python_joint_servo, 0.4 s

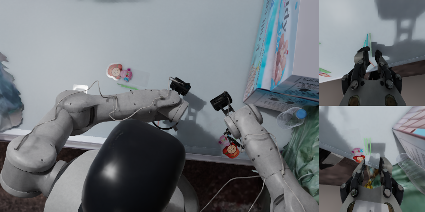R joints -29 -44 5 -91 -37 -3 70, 391 -240 95, 10 -7 -99, 82 -55 12, 40. L joints 45 -86 -14 -63 30 48 -63, 330 7 21, 0 0 -100, -13 -99 -1, 14. Camera 111 -56 1737, 14 6 -99, 41 -91 0
right.servo_j([-0.503, -0.760, 0.087, -1.595, -0.653, -0.046, 1.230])
right.gripper.move(0.040)
left.servo_j([0.780, -1.505, -0.247, -1.104, 0.519, 0.839, -1.092])
left.gripper.move(0.014)

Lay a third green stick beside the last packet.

left.servo_j([0.807, -1.531, -0.286, -1.051, 0.555, 0.806, -1.089])
